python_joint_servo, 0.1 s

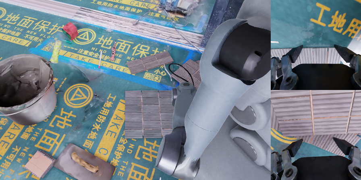R joints -59 43 -15 84 -36 -14 -55, 268 -302 7, 0 4 -100, 98 18 0, 101. L joints 75 -63 17 -96 71 12 66, 133 97 1, -5 -7 -100, -83 56 0, 101. Camera -135 568 1054, 46 -31 -83, -56 -83 0
right.servo_j([-1.023, 0.750, -0.269, 1.475, -0.636, -0.251, -0.956])
right.gripper.move(0.101)
left.servo_j([1.307, -1.095, 0.289, -1.668, 1.235, 0.208, 1.149])
left.gripper.move(0.101)

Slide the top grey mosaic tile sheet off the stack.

left.servo_j([1.299, -1.018, 0.292, -1.682, 1.222, 0.118, 1.124])
